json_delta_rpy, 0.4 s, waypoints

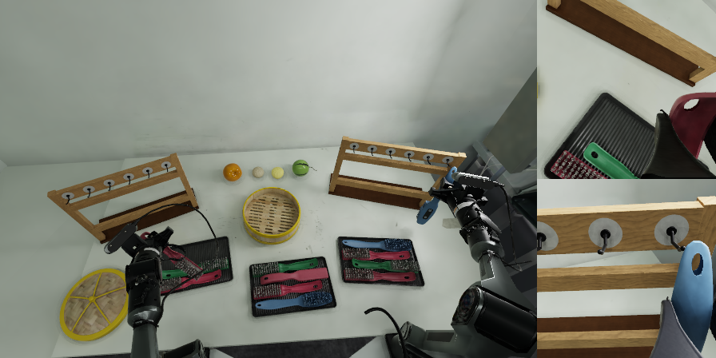R 396 -493 261, 91 -26 -33, -29 -96 -3, 28. L 281 402 223, 68 31 -67, 62 -73 29, 28. Camera -71 74 926, 62 -2 -79, -6 -100 -2

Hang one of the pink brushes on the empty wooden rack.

{"right": {"position": {"x": -0.1, "y": 0.1, "z": -0.3}, "rotation": {"roll": -0.3, "pitch": 0.1, "yaw": 0.1}, "grip": 0.12}, "left": {"position": {"x": -11.6, "y": 0.6, "z": 67.3}, "rotation": {"roll": 22.1, "pitch": -9.0, "yaw": -11.4}, "grip": 0.12}}
